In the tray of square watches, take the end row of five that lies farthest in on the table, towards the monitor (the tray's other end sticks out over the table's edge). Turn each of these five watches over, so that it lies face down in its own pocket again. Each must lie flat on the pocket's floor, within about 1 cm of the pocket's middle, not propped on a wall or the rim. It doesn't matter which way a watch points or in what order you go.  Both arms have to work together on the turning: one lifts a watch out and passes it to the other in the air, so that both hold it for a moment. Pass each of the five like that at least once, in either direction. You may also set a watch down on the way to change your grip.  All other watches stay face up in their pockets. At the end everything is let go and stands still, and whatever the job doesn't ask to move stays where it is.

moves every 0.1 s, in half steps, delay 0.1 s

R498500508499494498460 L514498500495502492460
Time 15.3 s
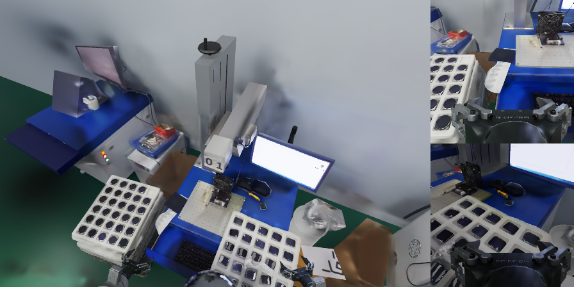C548 R585788330482556581598500522102e575751186 L415790337523560576595503469102e405740191

R495500518495488496460 L528498504490504485460
R489502531494484494460 L546494506487504482460e449496528
R483500541495484496469e597494541 L562494508484504479460e440492533
R479502546495486496481e598490547 L576494504486506481472
R480506543494486494490 L574494505488504484484
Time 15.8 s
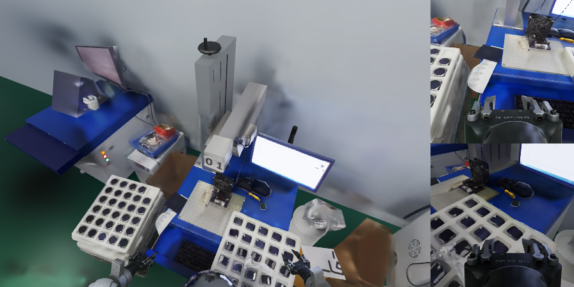C548 R582788338475561575594498533045e589751193 L427788339536563569593483467037e395738197

R476504544495486496500 L576496504489506486495e412450548
R486502530498492497500 L549500500492504491500e436458538
R483504530498490497500e561478537 L549496502492504491500
R476508534496488498500e583462549 L564494504489504486500
R475508539494486494500 L577492506489506483500e446492565
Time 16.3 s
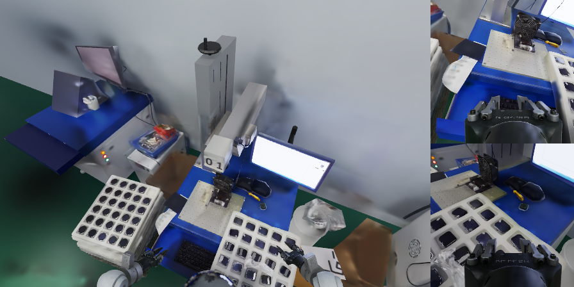C548 R576789347469564571590497543043e606749205 L443787340545564562589469467033e380732208

R484506524497490495500 L549496502492504491500e454478548
R483506525497490495500 L548494505493504488500
R475510532495488496500e560466566 L564492507489504483500
R472508539495484496500e567458581 L572494509488504481500e456492580
R484506524498490497500 L547498503491504489500e453466565
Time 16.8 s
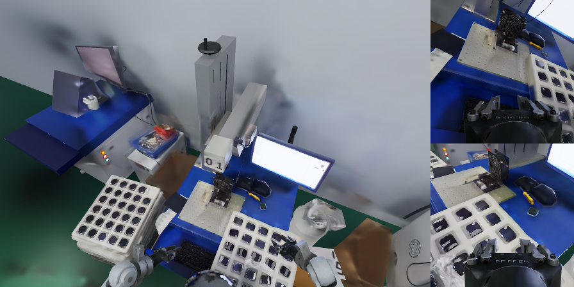C548 R570790355463567564585496553043e622740220 L459785342556563554582453468033e370732223

R484508524497492495500 L545498505491504489500
R473510531495488496500e549452578 L561496507489502483500
R470508538494484494500e555438595 L570494510488504481500e457462605
R489508524496490493500 L545498507493502488500e459444589
R484508524497490495500 L539502506492502491500
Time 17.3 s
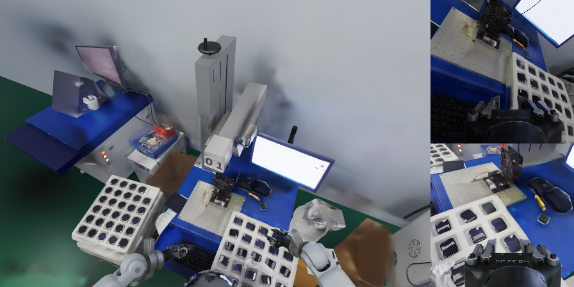C548 R564792362460571558579495561043e632732237 L473784343565560547575441470033e361726243

R473512529495488496500e513494565 L560500505487504482500
R467508535495486496500e514490579 L569496511487504482500e497514585
R483504525497490495500 L541500509491502489500e504520547
R479506523498490497500 L545498507493502488500
R470512528497486495500 L562498508489502483500
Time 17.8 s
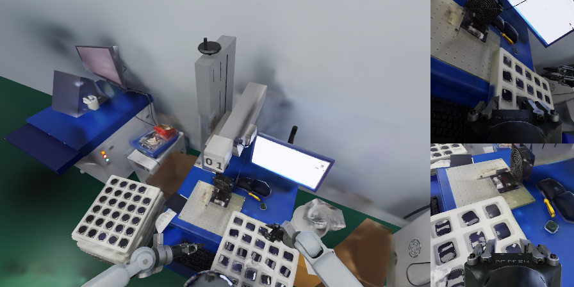C548 R558794368457574552573494568043e634730251 L486784344574555539566429475033e360728259

R464514532495484496500e505480579 L575496507486504481500
R480506524498490497500 L546498506490504488500e519540530
R479506523498492497500 L545500507491504486500e517530534
R467514523495488496500 L559500510490502485500
R462516529494486494500 L574500508486502481500
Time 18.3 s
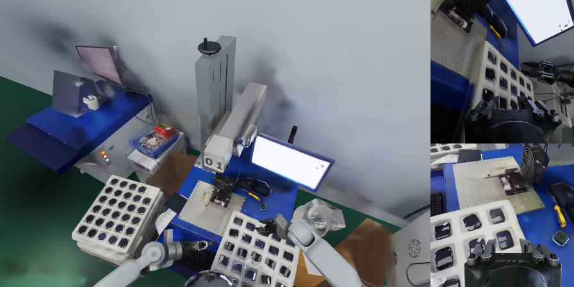C548 R550797373454577544564495576043e634728266 L502783346583547532554418481033e368744265

R479508523497490495500 L545500505491502489500
R480508520498490497500 L545504507491504489500e519518538
R471516521495488496500 L561502507490504485500e527526547
R461520525495488496500 L570504513488502481500
R477512519498492497500 L546504509491502489500
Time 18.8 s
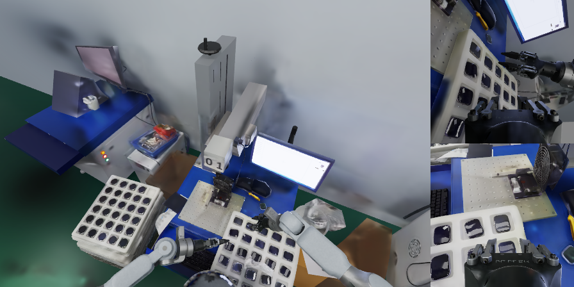C548 R542801379453580536556496583043e631727280 L518782347589537525541410488033e376755273

R478512514496490498500 L540506508491502489500
R476514515495488496500e485488547 L546504506489504486500e523514533
R475514516495490496500e484482550 L547506503489504486500e521510537
R486508511498494497500 L526506512495500492500
R488508507499492498500 L523506507492500491500
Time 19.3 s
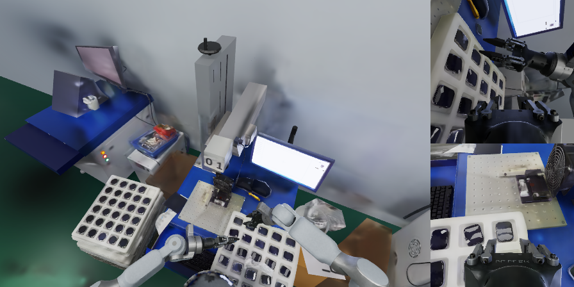C548 R537804382452583530549497587043e628725290 L528783348593529520531405494033e383761279

R487508506496492498500 L523504507492502491500e509502522
R488508507496492498500e490478532 L521504503494502490500e504496526
R491504508499494498500e492472529 L515506505495500492500
R497506507500496496500 L510508505494500494500
R496504505498494497500 L510502505496502493500
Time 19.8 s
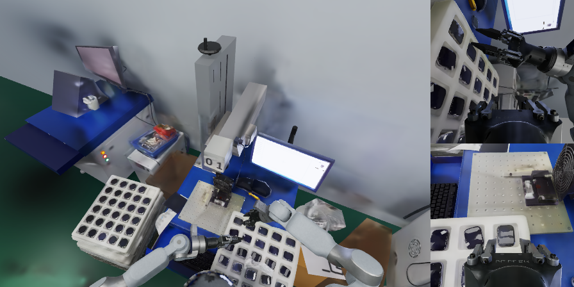C548 R534805383452584526544498590043e625722296 L533784349596523518524403499033e386762283

R493504504497492499500 L511500503495502492500e501492521
R496504505499494498500 L513504501493502493500e499490524
R495506503498494497500e492472524 L510506505493500493500
R496504500e494474520 L506504506497500495500
R503500505
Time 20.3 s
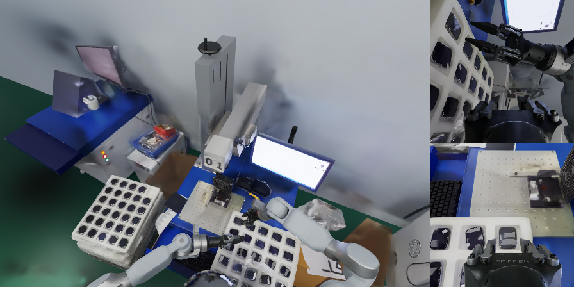C548 R533806383452585521539499592043e624719300 L535784350597517516517401503033e387762286

hold
hold
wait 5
R494512502
R488524500
R489530497
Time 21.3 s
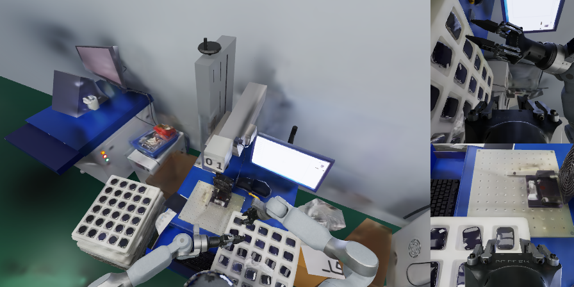C548 R532808384452585522539498592043e623718301 L535784350597517515517401503033e387762286

R495528496 Le490482518
R499522498e496488509 Le488478522
R500522496e496484512 L496502505
R502516499
R500510500
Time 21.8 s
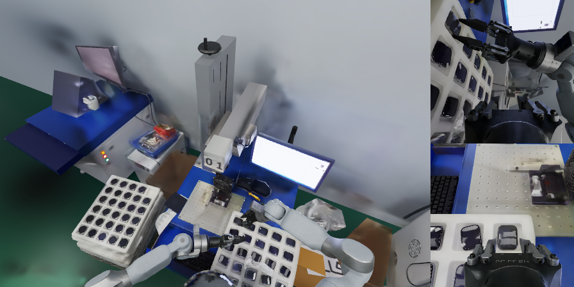C548 R532814384453585521539499592043e622718303 L535784349597517515517401503033e386760288

R498506501
R499504498 Le489480521
R498504497498500501460e500484507 Le490482518
R498504497500500500460e500484507
R502504499499500498462
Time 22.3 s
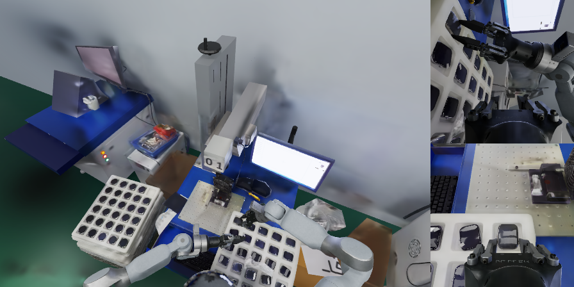C548 R532814384452585522539499592040e622717304 L535784350597517515517401503033e385758290

R500502496500500500462
R500502496498500501462
R500490496
R499480498
R502462499501498502490
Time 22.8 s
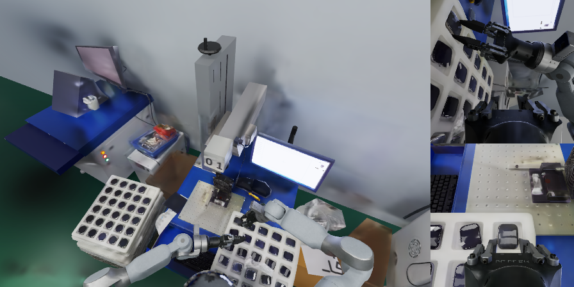C548 R532813383452586521539500592040e622715304 L535784349597517515517401503033e385758290

R503450498501496502490
R514438489502488503490e518454487 L506500501e500492514
R523432481503482505490e522448479 L511502503e505494518
R523456488502488503490 L508504502
R525464480502486503490 L514504503
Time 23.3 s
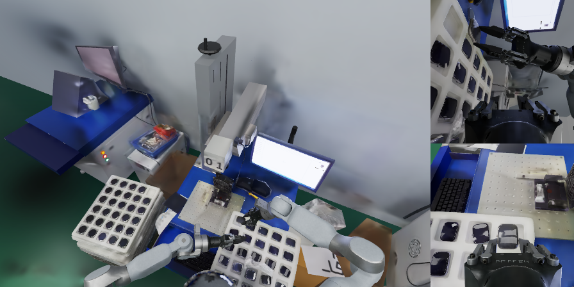C548 R536801380448584516530500595040e626708300 L537784350597517515517401503033e386757292

R533462463502480506490 L519504504
R537460469502484506490 L520504502
R537468465502484506490 L514508503
R537468453502478506490 L513506501
R537474458500482504490 L511506503
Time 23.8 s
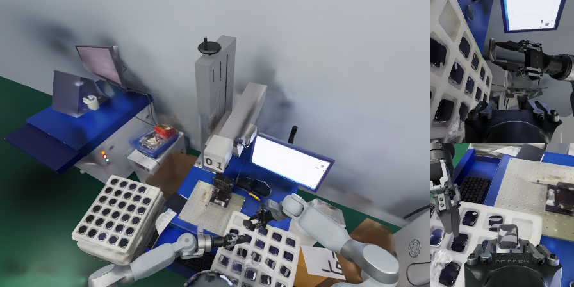C548 R544793369442581506512501599040e631704292 L541784350597517515516401503033e388759294

R531476459502482506490 L515506502e510498515
R527480457502480506490 L518506505e512500519
R525486461502484506490 L517504504
R512490478502490503490 L511504503
R509492480501490502490 L515506502
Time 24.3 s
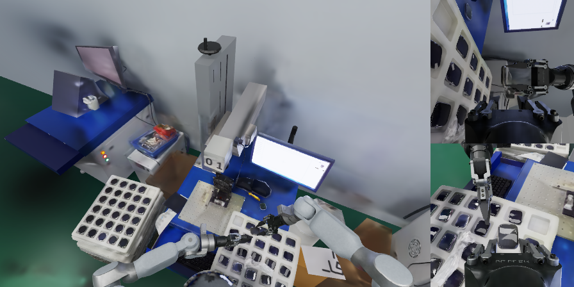C548 R551790360439579498498501600040e634702285 L544785351597517515517401503033e391760297

R505490478500488504490 L521506503
R505492478500488504490e504510488 L521506503
R505494482500490504490e504510491 L518508505
R502494492502494503490 L512506504
R501496494501496502490 L511506503
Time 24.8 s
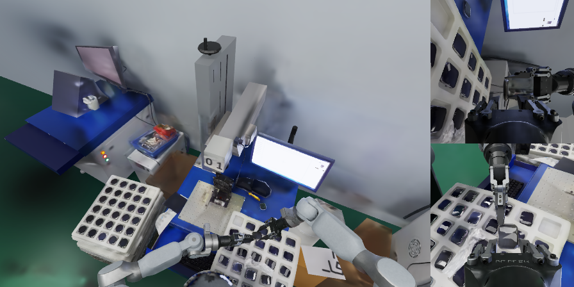C548 R552789354437577492489501599040e635703283 L549786351597517515516401503033e394762298

R500494493501496502490 L511506503
R497494492501494502490 L513504501
R499496491500494504490 L511504503
R497496495 L508504502
L506506501
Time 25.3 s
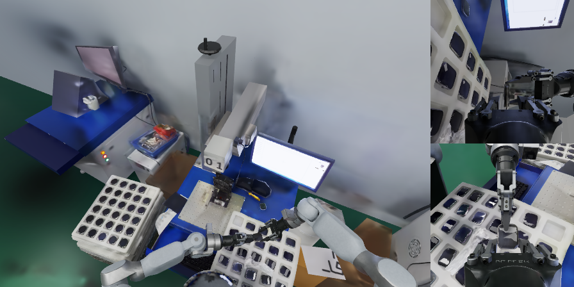C548 R552789352436576490485500599040e635703282 L551786352597517515516401503033e396763299

R498496501 L504504502
R498496501 L503504501500500500467
R498496501 L501502502500500500467
L500502500501500502478
L502500499500500500490
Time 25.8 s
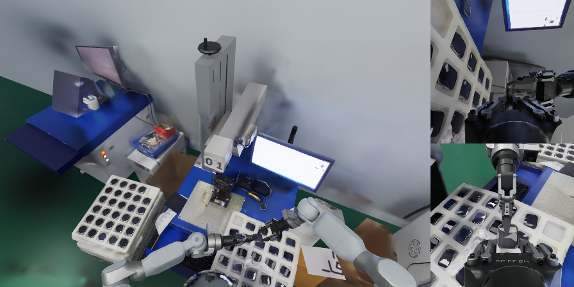C548 R552788352436576490485500599040e635703282 L551787352597517515517401504011e397763299

L502498499500500500490
L502498499500500500490
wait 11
R500500500500500500532
R500500500500500500532
R500500500500500500528 L500500500531506504490
R500500500500500500510 L498506504561512511490
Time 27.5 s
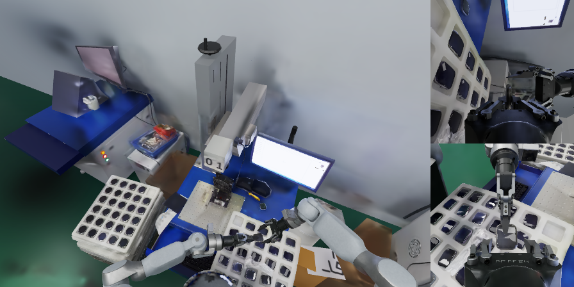C548 R552788352436576490485500599068e635703282 L552786351598516515517402494011e397762300

L494506506586514517490
L495504508603516518490
L497502502608520517490e494486513
L498500501606520518490e495488510
R501500497 L496500505605518517490
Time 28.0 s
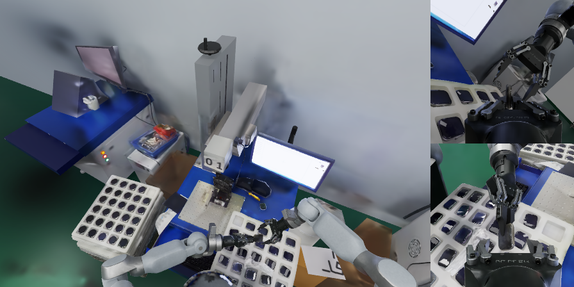C548 R552788352436576490485500599069e635703282 L552787352597518515522450416011e396758305

L497498502607520516490
L497502502606520518490
L497502502606518518490e495486510
L497500502607518516490e495494503
L497500502607518516490
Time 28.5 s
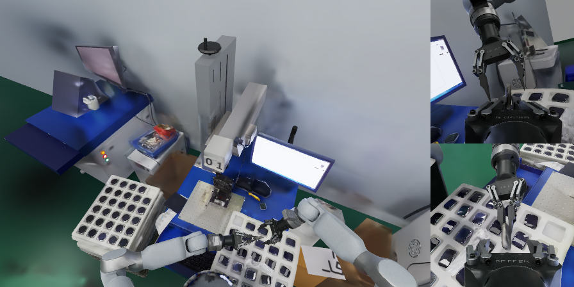C548 R552788352436576490485500599069e635703282 L552787351597518516505548412011e395753309

L497502502606518518490
L498498504605520517490
L497500502602520516490e498494504
L496502505597516515490e497498499
L494502506552508507490
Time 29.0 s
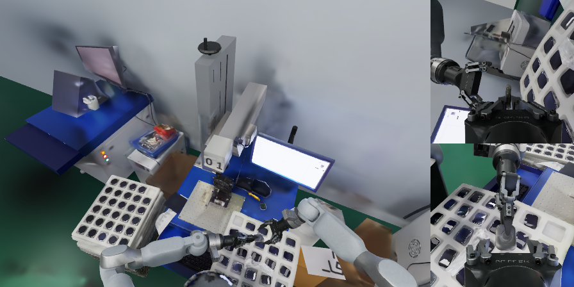C548 R552788352436576490485500599069e635703282 L552787351597517515484598491011e394750312

L495502508513500501490
L495502510
L495504508
L495504508
L495504508
L495504508
